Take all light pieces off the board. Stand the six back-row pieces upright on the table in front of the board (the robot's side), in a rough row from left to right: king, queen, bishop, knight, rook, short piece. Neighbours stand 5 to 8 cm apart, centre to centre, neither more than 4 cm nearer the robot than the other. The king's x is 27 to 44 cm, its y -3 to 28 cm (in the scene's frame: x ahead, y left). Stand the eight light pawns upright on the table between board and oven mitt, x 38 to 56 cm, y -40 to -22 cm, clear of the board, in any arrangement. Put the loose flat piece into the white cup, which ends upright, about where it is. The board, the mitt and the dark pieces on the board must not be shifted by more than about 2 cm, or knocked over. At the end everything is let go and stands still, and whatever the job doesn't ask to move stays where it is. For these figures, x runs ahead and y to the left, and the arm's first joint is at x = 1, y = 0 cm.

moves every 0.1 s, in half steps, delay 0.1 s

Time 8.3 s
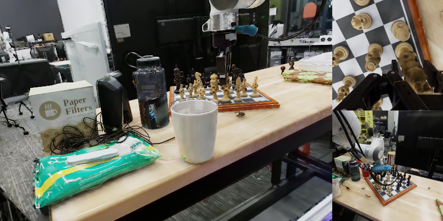C519 R547546439500600500460499408042e610431351

R500498503500502500460
R501498502500502500461
R502500499500500500471
R502500499500500500472
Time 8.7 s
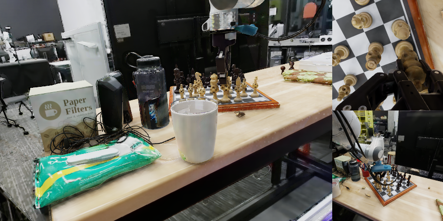C519 R547546440500600500459500409028e610431351

R502500499500500500472
R502500499500500500472
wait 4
R502480499
R502460499
R502426499
R505396496
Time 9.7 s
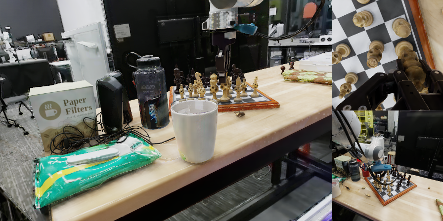C519 R546543441499600500459500409028e611431350

R505366486
R505350476
R494360442
R483378410
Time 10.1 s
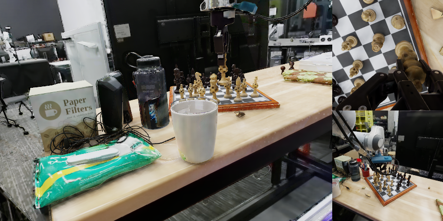C519 R546527440499600500459500409028e614430345

R477420392
R475456386
R480482390
R493498418
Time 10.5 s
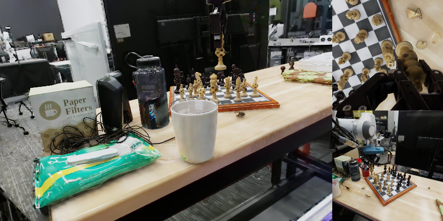C519 R540514427499600501460500408028e619430337

R497510420
R496514415
R491518404
R496514421
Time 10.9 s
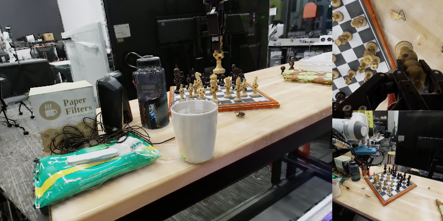C519 R536516414499600500460499409028e622431332

R494520422
R494528422
R489538416
R492530436
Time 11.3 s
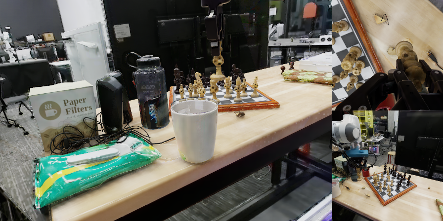C519 R534518405501600499460499409028e623431329

R491542442
R492552446
R490566440
R495552454
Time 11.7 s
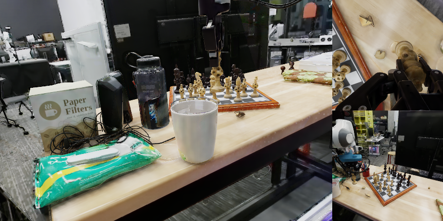C519 R531525396501600499460499409028e625432328

R500560463
R498566471
R499570476
R500570480
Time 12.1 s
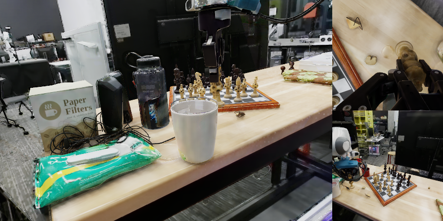C519 R530535390500600499459500409028e624432328

R499564486
R498556491
R498548494
R498534494
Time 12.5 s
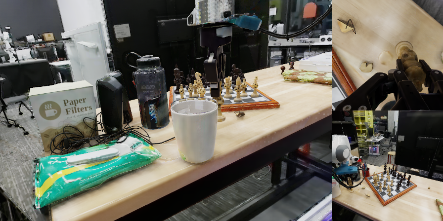C519 R530542389500600500459500409028e622431329

R498528494
R498524494
R498524494
R500526493
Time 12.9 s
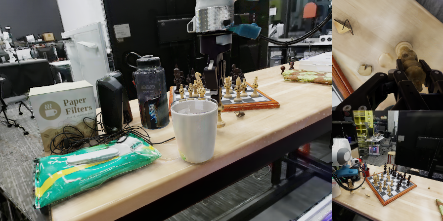C519 R530546389500600499459500409028e620431330

R500526493
R500526493
R500520493
R498514494
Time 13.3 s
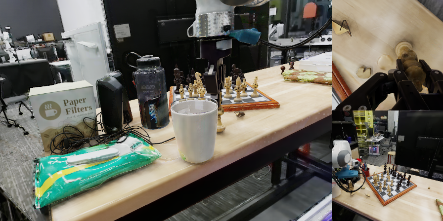C519 R530549389500600499459500409028e619431331

R499508496
R499506496
R499506496
R499506496
R501506494
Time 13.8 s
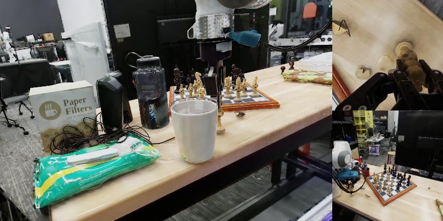C519 R529550389500600500459500409028e619431332

R501504494
hold
hold
hold
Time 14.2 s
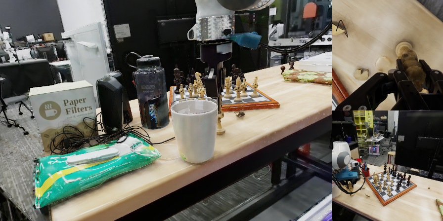C519 R529551388500600500459500409028e619431332

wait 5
R501500502500500500514
R501500502500500500514
R501500502500500500514
R500500500500500500508
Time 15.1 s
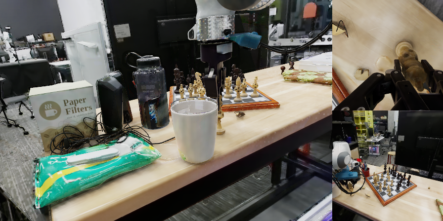C519 R529551388500600500459500409039e619431332

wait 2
R500480500
R500458500
R501426502
R503398500
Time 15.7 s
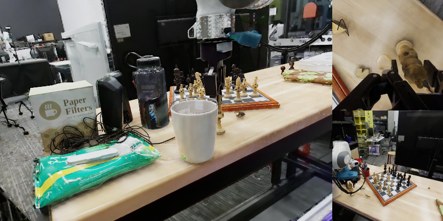C519 R529549389499600500459500409043e620431331

R509382526
R514378549
R521408574
R525440594498496494500
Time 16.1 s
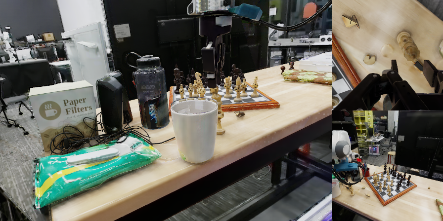C519 R529532393496600501457499410043e625432328

R527470600498494491500
R525490604497494490500
R522502606497494490500
R519506606496494491500
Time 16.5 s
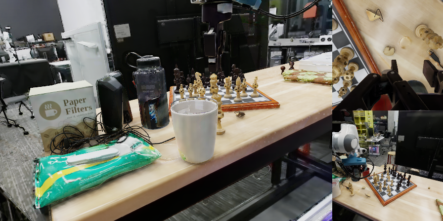C519 R533528407496600502457500410043e623431331

R517508610496494491500
R517508612497494492500
R513508608498494491500
R511508602500494493500
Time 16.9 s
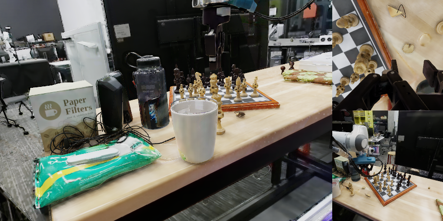C519 R535529419497600500457499410043e619430337

R508506591500494493500
R507506580498494494500
R507504570499494496500
R505504554499494496500
